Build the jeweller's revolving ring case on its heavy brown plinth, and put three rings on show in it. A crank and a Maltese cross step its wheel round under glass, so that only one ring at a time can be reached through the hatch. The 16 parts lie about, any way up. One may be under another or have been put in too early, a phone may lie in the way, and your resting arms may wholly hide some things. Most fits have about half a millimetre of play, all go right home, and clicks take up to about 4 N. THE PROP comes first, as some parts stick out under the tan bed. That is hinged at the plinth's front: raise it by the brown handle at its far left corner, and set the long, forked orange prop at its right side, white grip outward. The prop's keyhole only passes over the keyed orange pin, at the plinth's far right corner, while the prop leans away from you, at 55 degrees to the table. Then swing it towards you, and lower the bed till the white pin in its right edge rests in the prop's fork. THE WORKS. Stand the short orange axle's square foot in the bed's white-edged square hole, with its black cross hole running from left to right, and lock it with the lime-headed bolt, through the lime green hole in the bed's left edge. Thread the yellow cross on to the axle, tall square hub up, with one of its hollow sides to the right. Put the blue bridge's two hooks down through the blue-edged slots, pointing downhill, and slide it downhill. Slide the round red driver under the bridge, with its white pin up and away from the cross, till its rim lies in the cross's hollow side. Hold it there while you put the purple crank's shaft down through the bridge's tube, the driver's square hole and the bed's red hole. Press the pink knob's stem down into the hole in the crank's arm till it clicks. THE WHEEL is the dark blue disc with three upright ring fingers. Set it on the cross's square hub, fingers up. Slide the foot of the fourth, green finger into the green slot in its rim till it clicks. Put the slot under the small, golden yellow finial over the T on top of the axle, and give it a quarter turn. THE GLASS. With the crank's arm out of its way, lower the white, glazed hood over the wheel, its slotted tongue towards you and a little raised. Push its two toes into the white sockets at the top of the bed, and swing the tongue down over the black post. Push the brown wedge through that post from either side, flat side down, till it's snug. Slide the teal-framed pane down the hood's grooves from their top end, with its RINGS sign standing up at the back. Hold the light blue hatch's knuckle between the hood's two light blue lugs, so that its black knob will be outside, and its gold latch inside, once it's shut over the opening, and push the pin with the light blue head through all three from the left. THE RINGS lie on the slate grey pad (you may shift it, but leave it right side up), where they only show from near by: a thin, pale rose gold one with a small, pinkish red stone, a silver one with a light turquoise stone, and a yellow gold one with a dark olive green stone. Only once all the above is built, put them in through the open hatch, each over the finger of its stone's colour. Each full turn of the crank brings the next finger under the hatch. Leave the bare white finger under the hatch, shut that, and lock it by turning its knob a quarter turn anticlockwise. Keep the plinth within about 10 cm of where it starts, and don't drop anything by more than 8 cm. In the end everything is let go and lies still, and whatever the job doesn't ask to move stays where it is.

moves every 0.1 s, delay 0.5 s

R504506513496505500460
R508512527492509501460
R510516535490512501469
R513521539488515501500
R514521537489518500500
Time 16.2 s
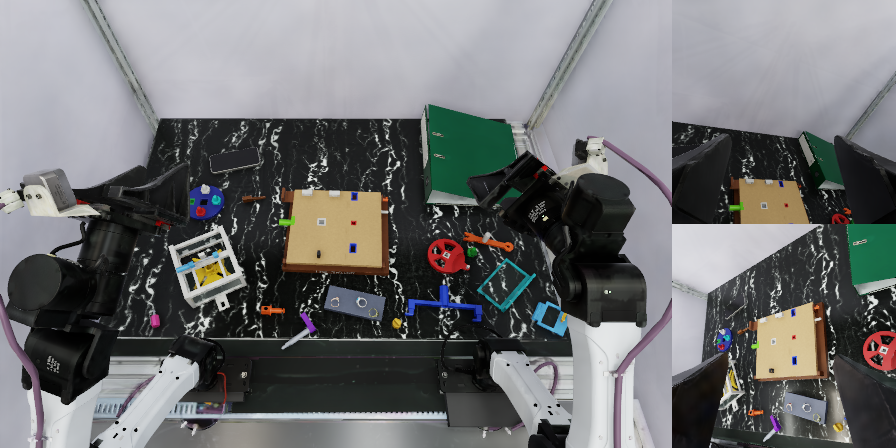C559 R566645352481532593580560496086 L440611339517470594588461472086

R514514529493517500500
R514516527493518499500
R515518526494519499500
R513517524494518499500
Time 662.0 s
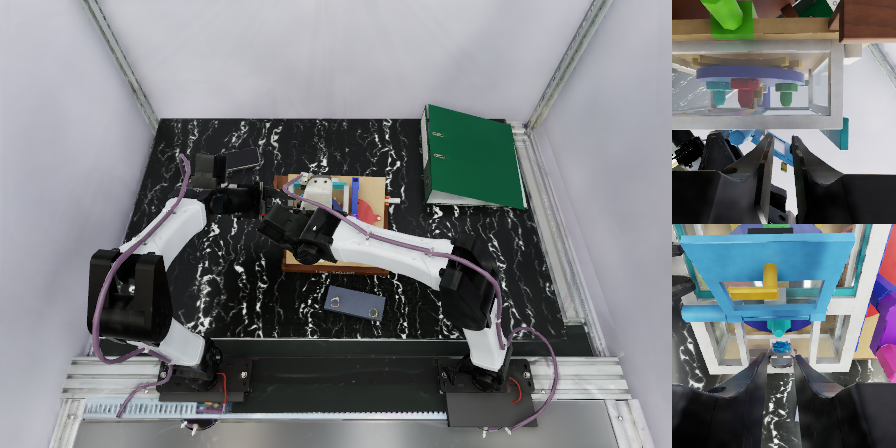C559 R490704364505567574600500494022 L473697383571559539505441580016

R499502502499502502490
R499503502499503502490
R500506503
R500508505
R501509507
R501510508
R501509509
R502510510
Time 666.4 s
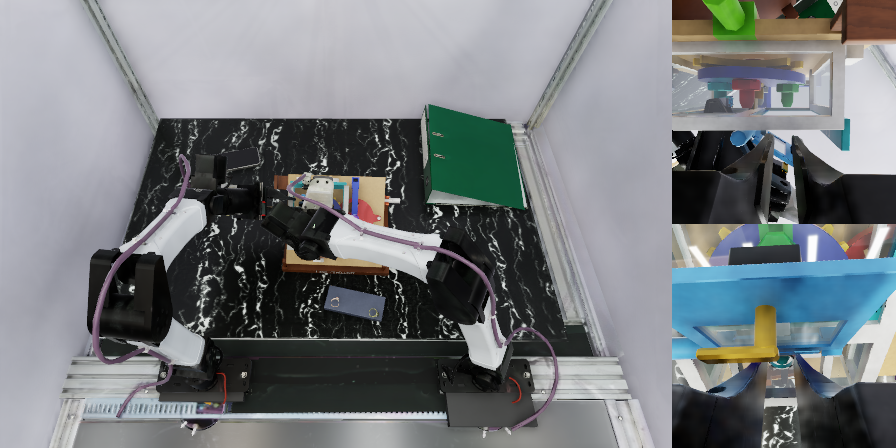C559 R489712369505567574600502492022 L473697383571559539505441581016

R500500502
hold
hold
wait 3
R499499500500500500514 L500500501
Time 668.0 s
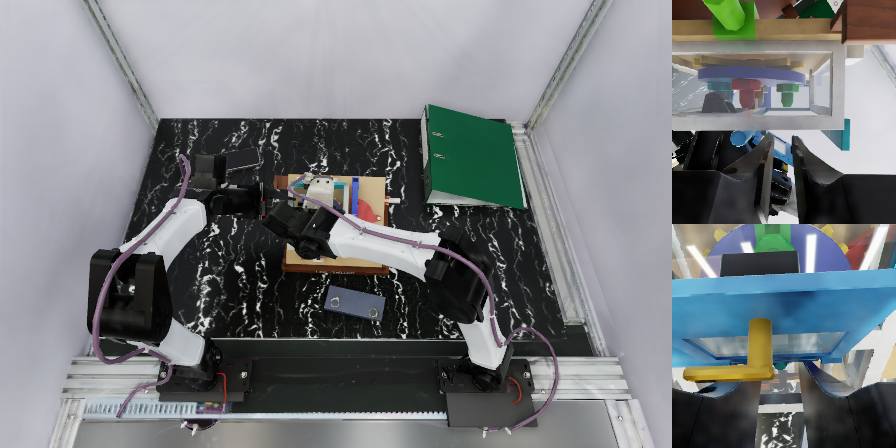C559 R490712370505568573600501492030 L473697383571559538505441581016

R500494493 L501500506
R500494491 L501499505
R500493490 L501499505
R500492490 L501499504
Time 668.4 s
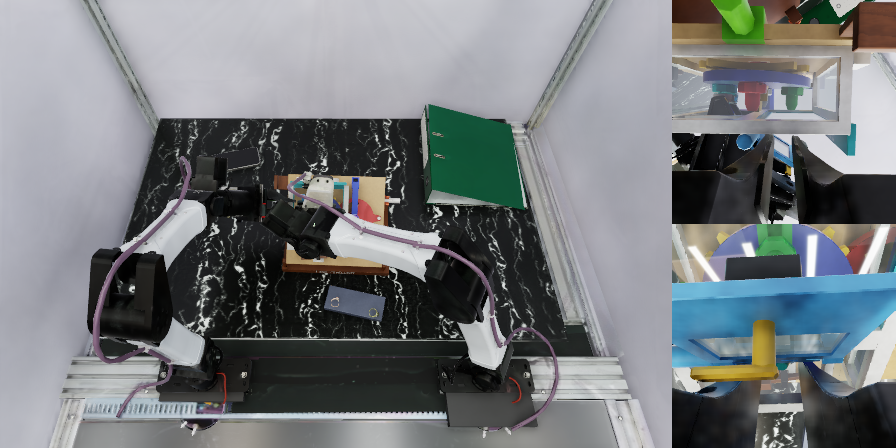C559 R490712370505568574600502492030 L473698382571559538505443582016

R500487488 L501499504
R500483485 L500499504
R500476482500497498500 L500500503
R502470480500494495500
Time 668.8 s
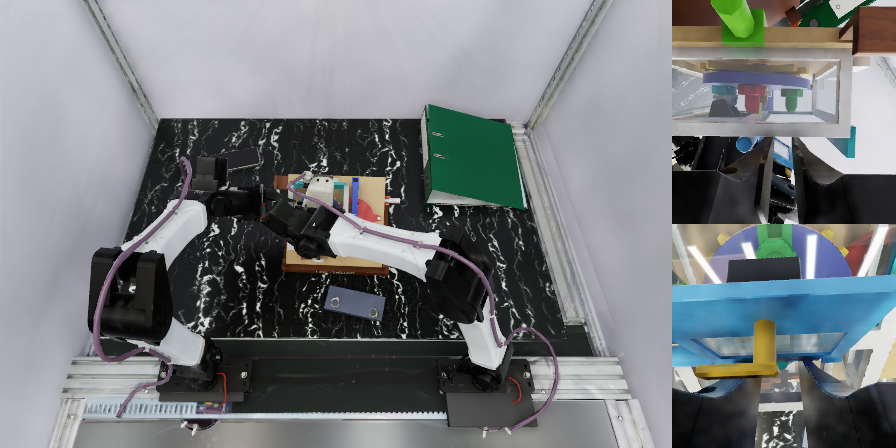C559 R490712370505568573600501492030 L473699383571559538504442582016

R507467483499489491500
R511466486498484487500
R516469487498481483500
R518469487497478482500
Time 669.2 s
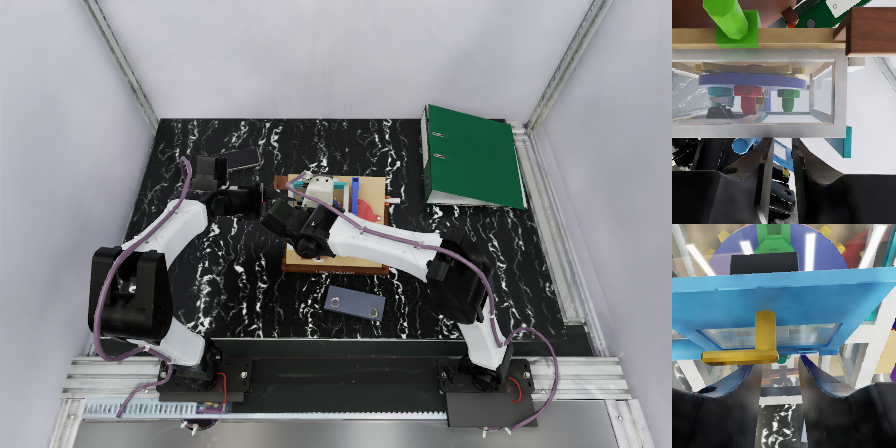C559 R489710369506568573600501492030 L473698383571558539504441581016

R518470487497477482500
R519471487497477482500
R519472488497477483500
R520474489497477483500
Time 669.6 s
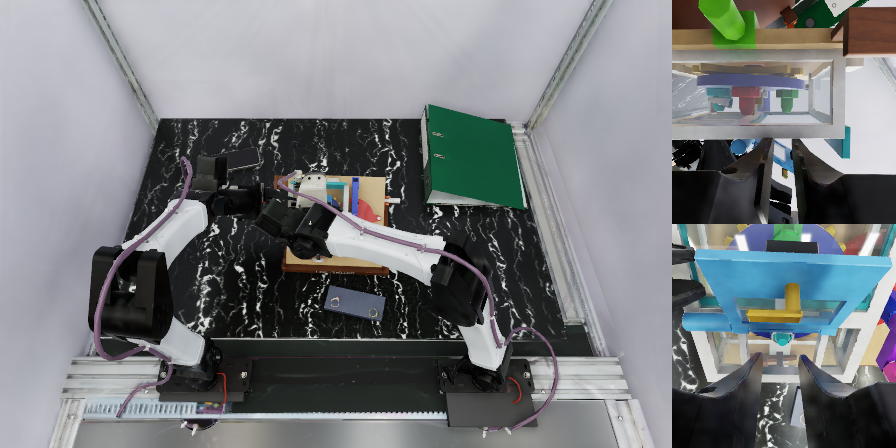C559 R489705366505569572600493500030 L473698384571558539504441581016

R520476489497477483507
R521479490497477482507
R521482490496477482506
R522486490496477481500
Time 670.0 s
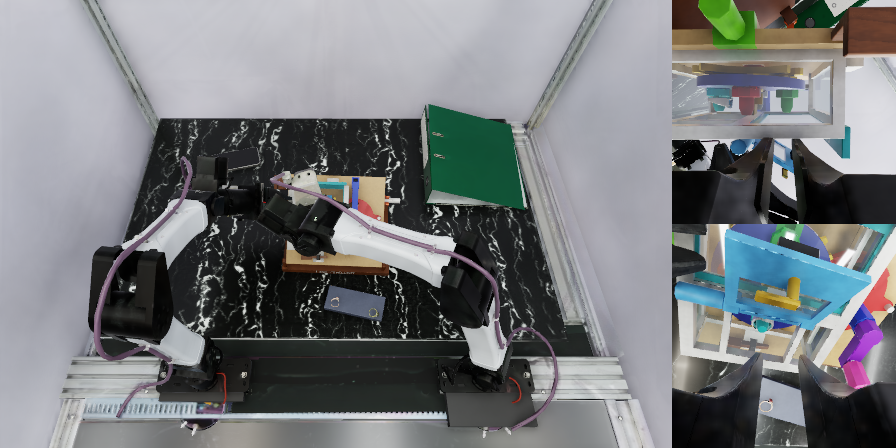C559 R493701364503571571595476520030 L473698384571558539504441581016

R523489490496477481500
R524491490496477481500
R523493491496477481500
R522493492496478481500
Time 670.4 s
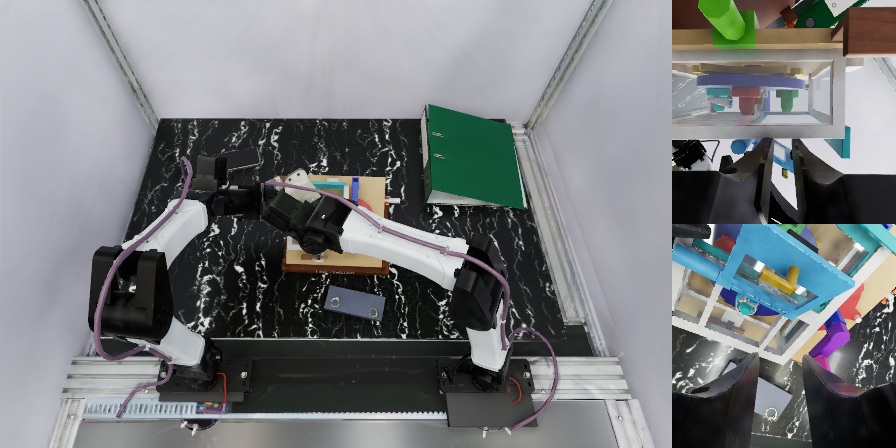C559 R497696363500573569584462540036 L473698384571558539504441581016

R521495492496478481500
R520496492496478481500
R520498492496478481500
R518498492496478481500
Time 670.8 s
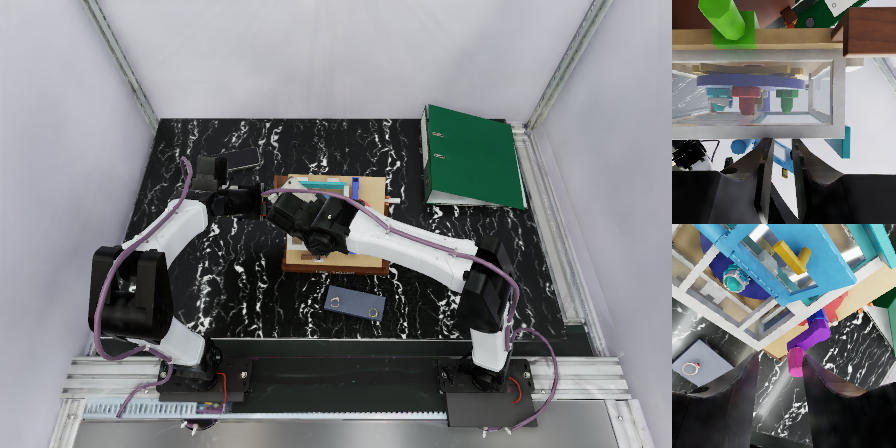C559 R501694362498575566566451557036 L473698384571558539504441581016

R516500491496478482500
R514501491496478482500
R512499491496483487500
R509499492497484489500
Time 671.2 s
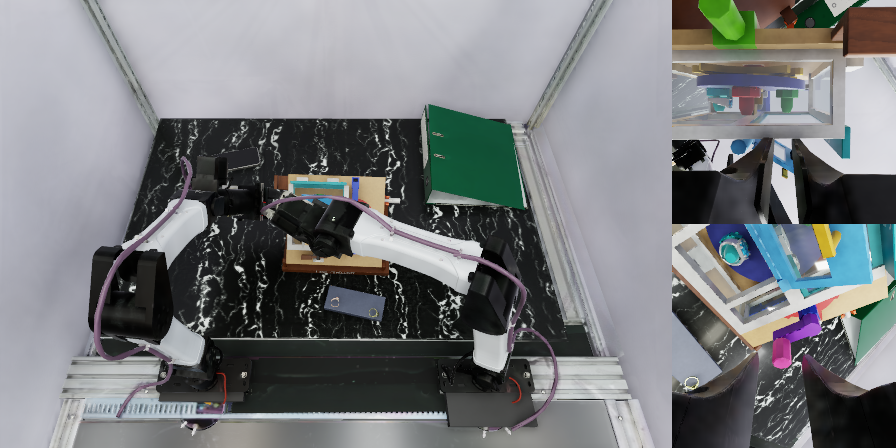C559 R505695361499578563540443571036 L473698384571558539504441581016

R508499491497485490500
R508501491497485489500
R507501491497485490500
R505498491498474483500
